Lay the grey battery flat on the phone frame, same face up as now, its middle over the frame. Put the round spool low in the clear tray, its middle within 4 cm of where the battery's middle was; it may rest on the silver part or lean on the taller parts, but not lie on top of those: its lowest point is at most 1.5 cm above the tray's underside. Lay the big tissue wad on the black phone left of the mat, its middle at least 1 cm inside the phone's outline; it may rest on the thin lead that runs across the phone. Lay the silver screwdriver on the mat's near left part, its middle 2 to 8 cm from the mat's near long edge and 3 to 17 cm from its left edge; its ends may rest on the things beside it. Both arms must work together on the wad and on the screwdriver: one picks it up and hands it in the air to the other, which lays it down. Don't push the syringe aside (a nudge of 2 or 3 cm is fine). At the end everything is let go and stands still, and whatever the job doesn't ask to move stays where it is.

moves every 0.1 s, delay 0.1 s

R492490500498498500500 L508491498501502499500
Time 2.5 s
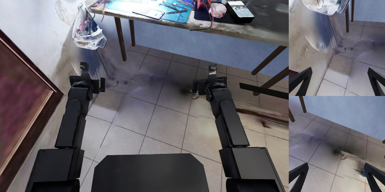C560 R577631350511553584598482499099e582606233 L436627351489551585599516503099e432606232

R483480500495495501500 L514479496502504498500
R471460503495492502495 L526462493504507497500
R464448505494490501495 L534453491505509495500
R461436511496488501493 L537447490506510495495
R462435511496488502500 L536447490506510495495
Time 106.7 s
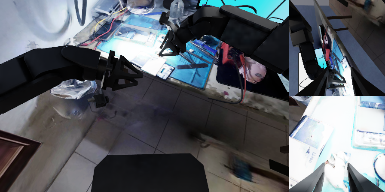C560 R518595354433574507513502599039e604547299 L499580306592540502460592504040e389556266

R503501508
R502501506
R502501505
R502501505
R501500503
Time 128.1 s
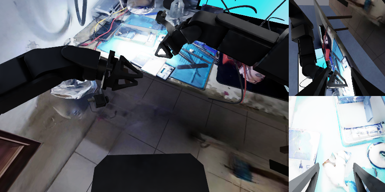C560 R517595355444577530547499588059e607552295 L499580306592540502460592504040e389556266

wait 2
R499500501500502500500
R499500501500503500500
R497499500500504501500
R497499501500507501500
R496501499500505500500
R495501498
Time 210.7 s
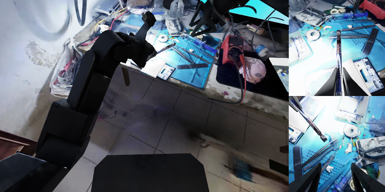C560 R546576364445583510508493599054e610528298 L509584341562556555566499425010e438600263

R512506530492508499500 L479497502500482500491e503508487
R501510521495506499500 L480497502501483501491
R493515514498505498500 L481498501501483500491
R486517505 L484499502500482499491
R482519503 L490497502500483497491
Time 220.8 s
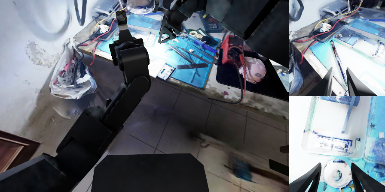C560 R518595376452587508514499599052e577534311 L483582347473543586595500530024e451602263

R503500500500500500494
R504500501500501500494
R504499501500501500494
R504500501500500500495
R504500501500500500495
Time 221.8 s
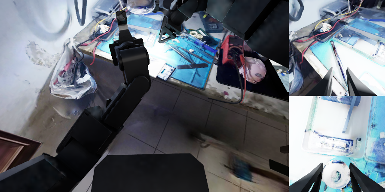C560 R520595376451587508515500599046e580535311 L483582347473543586595500530024e451602263

R505484499502501510500
R502482498503500514500
R498481499504500518500
R498483499504501519500
R500485497503501518500
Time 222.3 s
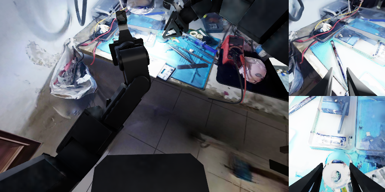C560 R523588376430570513519501598046e589538308 L483582347473543586595500530024e451602263

R496486496503500517500
R491485496504500518500
R476486492504500518500
R470490489503500515500
R474493488503498510500
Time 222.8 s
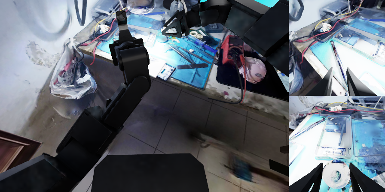C560 R518585374413546518522504597046e595545304 L483582347473543586595500530024e451602263

R476491491503498508500
R478488495503499508500
R477490494503499508500
R482493495502498506500e494512499
R482494496501497503500
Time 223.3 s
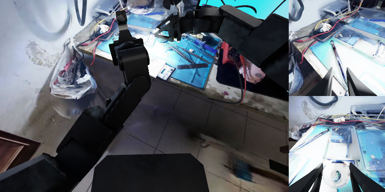C560 R513585371409536520523504597046e595551302 L483582347473543586595500530024e451602263

R481492501501499503500
R482493501
R485495502
R489495502
R488495502
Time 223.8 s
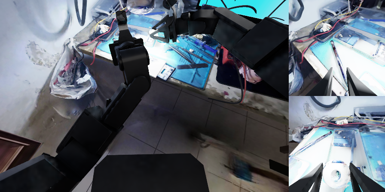C560 R508585371408535519522505598046e593553302 L483582347473543586595500530024e451602263

R487494503
R487494502
R489493502
R492493501
R493493501
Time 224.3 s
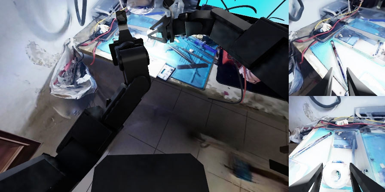C560 R506585371408535519522505597046e591553303 L483582347473543586595500530024e451602263

R493492501
R493492501
R494493501
R496495501
R499496502
R500496502
R500496502
R499496501
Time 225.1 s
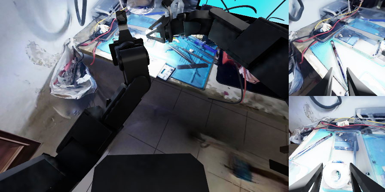C560 R505585371408534518521505598046e590553303 L483582347473543586595500530024e451602263

R500498501
hold
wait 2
R498502500
R497503501
R495505502
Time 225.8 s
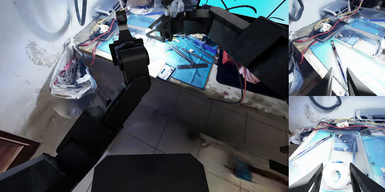C560 R504584372408533519521504598046e589553303 L483582347473543586595500530024e451602263

R494507503
R494508503500500500500
R495509502
R496509502
R497508501
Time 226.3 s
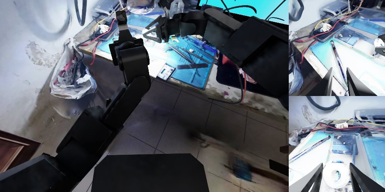C560 R501586373407532520522504597046e586553304 L483582347473543586595500530024e451602263

R499506500
R500505499
R501504499500499499514
R500504498500499499510
R500505498500500498505
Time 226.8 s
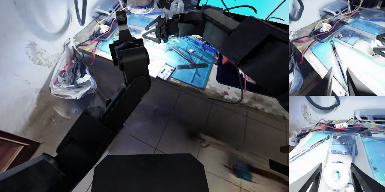C560 R501587374407532519522504598056e585553305 L483582347473543586595500530024e451602263

R500504498
R499502497
R500502498
R500502498
R501502499
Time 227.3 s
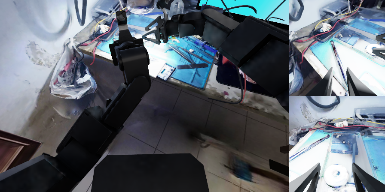C560 R500587374407533519521504598056e585553305 L483582347473543586595500530024e451602263

R503501498
R505500499
R508496498
R515496499
R523493498
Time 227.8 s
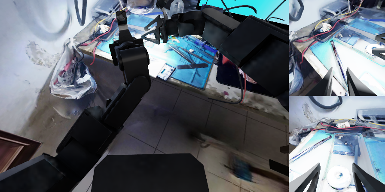C560 R501586372407533518520503598056e587553304 L483582347473543586595500530024e451602263

R527492496
R519494497
R516496497
R514496496
R515495495
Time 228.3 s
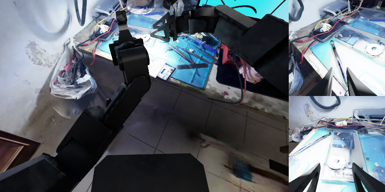C560 R509582371408534518520502598056e594551302 L483582347473543586595500530024e451602263

R518497499
R514498498
R508499499
R507499498
R509499499
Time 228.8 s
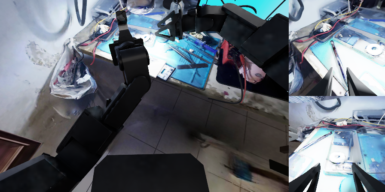C560 R513581370408534518520502598056e597551301 L483582347473543586595500530024e451602263

R511498498
R513499499
R510499499
R506500500
R503500500
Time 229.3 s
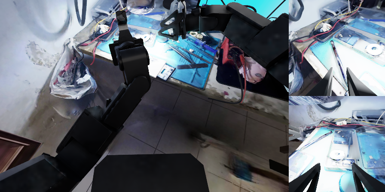C560 R516580370408534519520502598056e599551300 L483582347473543586595500530024e451602263

R503501500
R503501500
R503501500
R503500500
R502500500
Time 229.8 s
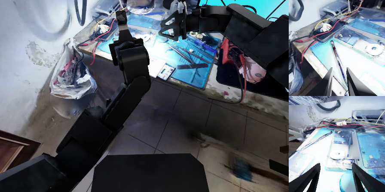C560 R517580370408533519521503598056e599551300 L483582347473543586595500530024e451602263

hold
hold
hold
hold
hold
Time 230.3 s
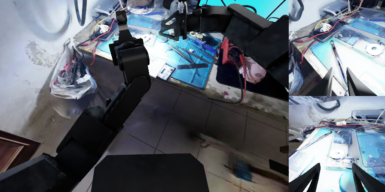C560 R517580370407533519521503598056e600551299 L483582347473543586595500530024e451602263

hold
hold
hold
hold
hold
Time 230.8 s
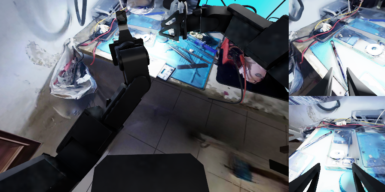C560 R517580370407533519521503598056e600551299 L483582347473543586595500530024e451602263

hold
hold
hold
hold
hold
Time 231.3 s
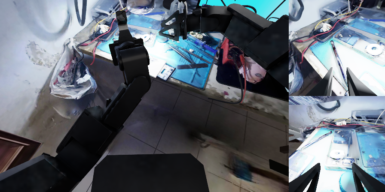C560 R517580370407533519521503598056e600551299 L483582347473543586595500530024e451602263

done
